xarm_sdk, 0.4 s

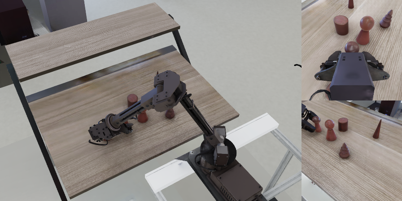R 266 171 28, 38 -72 -58, -88 -47 1, 44. Camera -343 456 865, 57 -37 -74, -53 -85 2
arm.set_servo_cartesian([266.1, 171.2, 27.7, 178.9, -54.2, -61.1])
arm.set_gripper_position(745)

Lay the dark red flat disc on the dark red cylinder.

arm.set_servo_cartesian([261.2, 191.8, 69.3, 176.0, -35.0, -55.1])
